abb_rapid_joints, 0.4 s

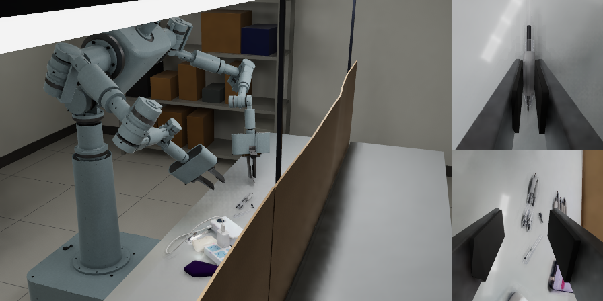R joints 20 65 -17 -115 12 49 9, 374 -57 109, 45 58 -68, 77 13 62, 43. L joints -19 54 9 -108 -56 62 -19, 426 217 39, 12 -21 -97, -87 -50 0, 11. Camera 1001 -1676 867, -32 88 -34, 94 34 0
T_ROB_R: MoveAbsJ [19.9,64.7,-16.7,-115.4,12.2,49.2,8.9], vmax, fine, tool0;
T_ROB_R: g_MoveTo 42.8;
T_ROB_L: MoveAbsJ [-19.4,54.1,8.5,-107.9,-56.5,61.5,-19.2], vmax, fine, tool0;
T_ROB_L: g_MoveTo 10.6;

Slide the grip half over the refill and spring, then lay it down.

T_ROB_R: g_MoveTo 42.2;
T_ROB_L: MoveAbsJ [-19.0,54.1,8.8,-107.5,-55.9,60.8,-19.2], vmax, fine, tool0;
T_ROB_L: g_MoveTo 4.9;
